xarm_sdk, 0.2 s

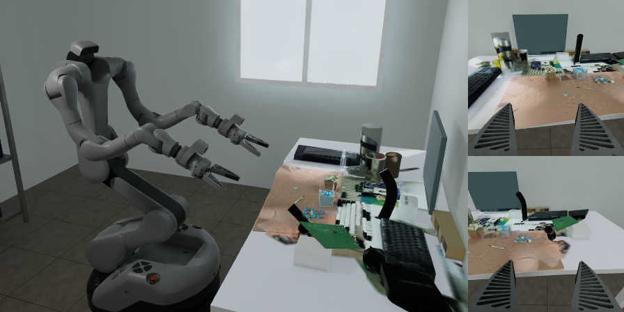R 517 -226 142, 90 0 -44, 0 -100 -1, 119. L 514 220 139, 90 -2 -43, -3 -100 -1, 119. Base. Camera 1036 -1638 809, -32 88 -34, 94 34 0
right.set_servo_cartesian([517.1, -226.4, 142.4, -178.4, -64.2, -1.5])
right.set_gripper_position(843)
left.set_servo_cartesian([513.7, 220.5, 138.7, -178.8, -64.4, -2.6])
left.set_gripper_position(843)
base.move(0.0, 0.0, 0.0)

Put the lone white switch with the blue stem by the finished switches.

right.set_servo_cartesian([517.1, -226.4, 142.3, -178.3, -64.2, -1.5])
right.set_gripper_position(842)
left.set_servo_cartesian([513.6, 220.5, 138.6, -178.8, -64.4, -2.6])
base.move(8.8, -4.5, 0.0)
